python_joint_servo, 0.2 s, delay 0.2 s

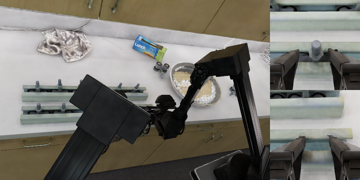R joints 25 50 47 30 -64 5, 384 -222 51, 84 -13 -53, -15 -99 -1, 33. L joints -52 49 16 -61 -41 28, 409 -39 65, 81 -12 -58, -16 -99 -2, 40. Camera 29 193 710, 51 -46 -73, -37 -88 30
right.servo_j([0.440, 0.879, 0.827, 0.523, -1.125, 0.093])
right.gripper.move(0.033)
left.servo_j([-0.907, 0.863, 0.281, -1.069, -0.711, 0.484])
left.gripper.move(0.040)

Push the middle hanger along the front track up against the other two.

right.servo_j([0.433, 0.899, 0.838, 0.520, -1.108, 0.105])
right.gripper.move(0.034)
left.servo_j([-0.784, 0.831, 0.397, -0.853, -0.725, 0.328])
